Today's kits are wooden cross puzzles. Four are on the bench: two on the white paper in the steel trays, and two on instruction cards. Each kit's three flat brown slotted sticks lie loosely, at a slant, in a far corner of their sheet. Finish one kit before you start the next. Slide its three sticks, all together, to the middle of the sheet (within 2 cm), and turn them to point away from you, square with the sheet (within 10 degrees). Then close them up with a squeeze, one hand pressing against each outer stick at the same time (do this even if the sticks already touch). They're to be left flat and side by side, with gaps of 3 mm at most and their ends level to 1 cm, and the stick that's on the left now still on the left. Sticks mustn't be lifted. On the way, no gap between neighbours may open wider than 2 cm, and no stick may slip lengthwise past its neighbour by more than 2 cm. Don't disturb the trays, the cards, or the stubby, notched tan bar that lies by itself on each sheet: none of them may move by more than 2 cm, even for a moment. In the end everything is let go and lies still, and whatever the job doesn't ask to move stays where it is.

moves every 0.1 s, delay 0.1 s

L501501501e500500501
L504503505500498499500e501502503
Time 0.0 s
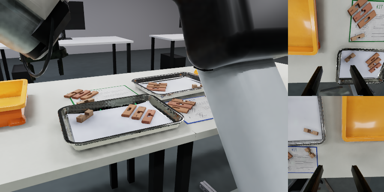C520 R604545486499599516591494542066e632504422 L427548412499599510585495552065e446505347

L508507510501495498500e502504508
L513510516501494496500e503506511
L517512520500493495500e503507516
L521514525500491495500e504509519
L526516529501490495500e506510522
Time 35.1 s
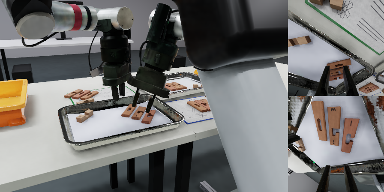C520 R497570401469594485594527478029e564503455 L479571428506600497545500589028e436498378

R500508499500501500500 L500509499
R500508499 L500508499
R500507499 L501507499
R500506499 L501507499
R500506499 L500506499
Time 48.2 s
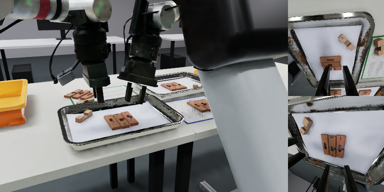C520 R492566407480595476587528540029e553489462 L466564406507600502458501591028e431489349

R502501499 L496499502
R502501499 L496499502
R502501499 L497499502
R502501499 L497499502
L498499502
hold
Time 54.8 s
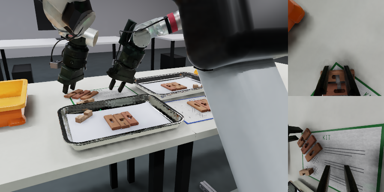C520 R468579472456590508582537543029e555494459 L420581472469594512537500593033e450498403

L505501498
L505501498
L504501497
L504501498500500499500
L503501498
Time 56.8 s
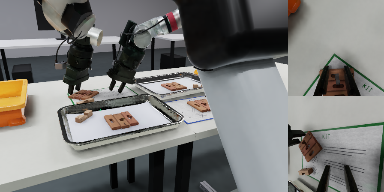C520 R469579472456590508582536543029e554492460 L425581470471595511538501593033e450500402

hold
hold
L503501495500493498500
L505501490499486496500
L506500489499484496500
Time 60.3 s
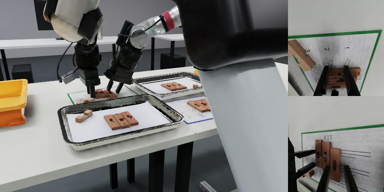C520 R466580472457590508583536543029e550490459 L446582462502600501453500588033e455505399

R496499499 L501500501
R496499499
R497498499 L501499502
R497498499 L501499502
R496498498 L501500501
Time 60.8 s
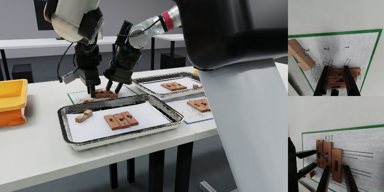C520 R465580472457590508583536543029e549490458 L446582462503600502453500588033e456505399

R496498498 L501500501
R496498498 L502500501
R496498498 L502500501
R496498498 L502500501
R497498498 L502500501
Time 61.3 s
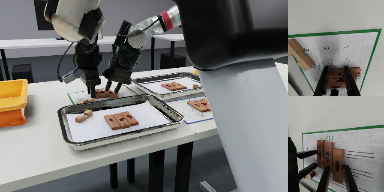C520 R465580471457590508583536543029e549490457 L446582463502600502453500588033e456505399

R497498498 L502500501
R497498498 L502500501
R497498498 L502500501
R497498498 L502500501
R497498498 L502500501
R497498498
R499498498 L500500500
R500499499 L499500499
R504499501 L495500497
R508499503 L492500495
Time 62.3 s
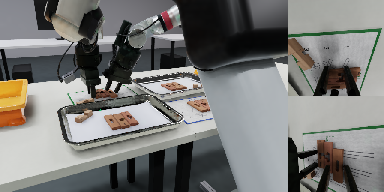C520 R465579471456590508582537543029e550490458 L446582462503600502453500588033e455505399

R510500498 L491500496500500499500
R510502492 L492500498
R509502487 L492500499501500499500
R510502488499499499500 L493499500
R510502488 L492500498
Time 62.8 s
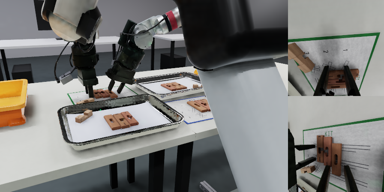C520 R469578467456589507582537543029e554491462 L444582462505600503454500589033e454505398

R510502489 L493501498500500499500
R509502489500499498500 L493500499
R508502489499499498500 L491499499501499499500
R507502488498499499500 L490499499
R507503487498499498500 L488500498500500499500
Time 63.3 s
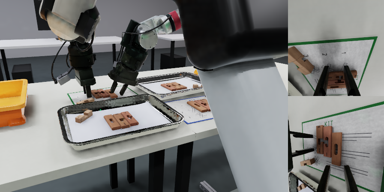C520 R472578462457590505582537544029e557491463 L442582462507600504454500589033e453504398

R506502490 L491501499
R499501491 L491499500501499500500
R495502491499499499500 L491499500501499499500
R494502492 L491500499
R492501497 L494500499
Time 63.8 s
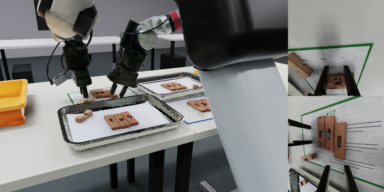C520 R471579457458591502582536544029e556492462 L439582462509599505454500589033e452503399

R491501498 L496499499
R491500498499499500500 L496499499
R492500499 L497500499
R494500503 L497500499
R496500504 L497500499
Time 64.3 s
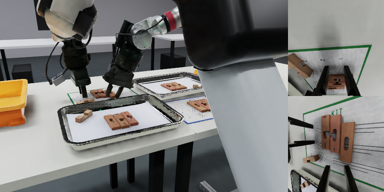C520 R467579456459591501582537544029e552491459 L438582462509599505453500588033e452502399

R496500506 L497500499
R497500504
R498499504
R498500504
R498500505
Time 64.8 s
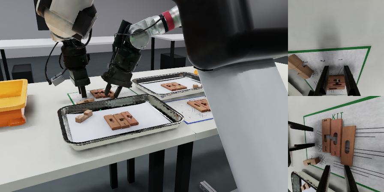C520 R466579458459591501582536544029e550491458 L438582462509599505453500588033e451502399

R498500504e495495500
R498499504e495494500
R499500503
R499501502
R499501502
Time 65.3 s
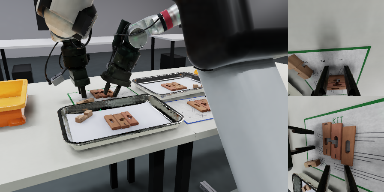C520 R465579459459591501582537544029e549490458 L437582462509599505453500588033e451502399

R499500503
R499500503
R499500503
R499500503
R498499503
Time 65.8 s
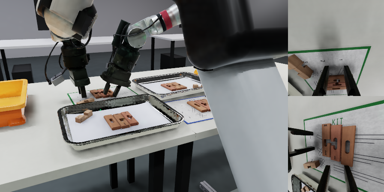C520 R465580460459591501582536544029e548490457 L437582462509599505453500588033e451502399

R498499503
R498499503
R499500503
R499500502
R499500502
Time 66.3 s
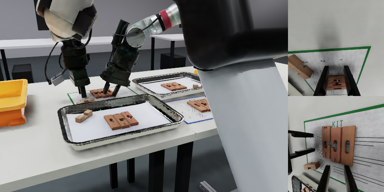C520 R464579461459591501582536544029e547490457 L437582462509599505453500588033e451502399

R499500502
hold
hold
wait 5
R501500498
R503500497
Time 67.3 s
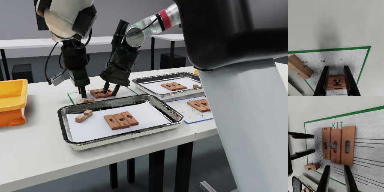C520 R464579462459591501582537544029e548489457 L437582462509599505453500588033e451502399

R508500501
R513500505501501500500
R514501506
R513502507502500500500 L503500501
R512502510 L506500502499500502500
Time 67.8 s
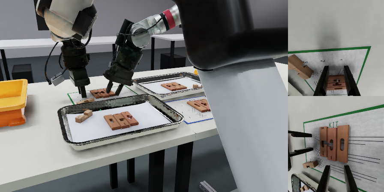C520 R468579464458591503582537544029e552489461 L437582462509599505453500588033e452502399

R509502507501501500500 L507500502
R502501508501501501500 L507500503
R497501510 L506499502499500502500
R496501514501501500500 L507499503
R493499514502501501500 L507499503499501501500
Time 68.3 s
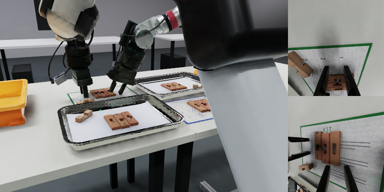C520 R469579469457590505582536544029e553489462 L440582462506600503453500588033e453503400

R493499513 L506500502499500502500
R493499513501501501500 L506500503
R494499512 L507500503499500501500
R494500505 L508499504
R494500499 L511499505
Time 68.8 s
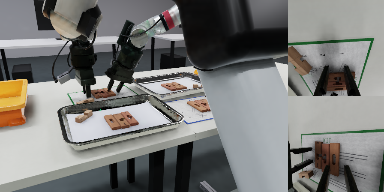C520 R466579474456590507582536545029e550489459 L442582463503600502453500588033e454503401

R493499496 L510500505
R494499497 L508500504
R495499498 L506499504
R496499498 L505499504
R498499499 L504499502
